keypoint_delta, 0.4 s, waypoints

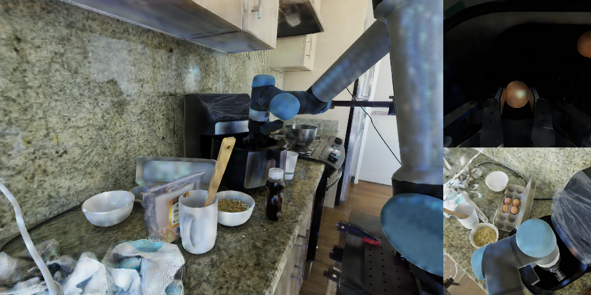R 137 232 843, -1 95 32, -80 18 -58, 34. Camera 357, 0 25 97, 100 -1 0

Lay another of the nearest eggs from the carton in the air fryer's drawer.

R500513501497501495505499500
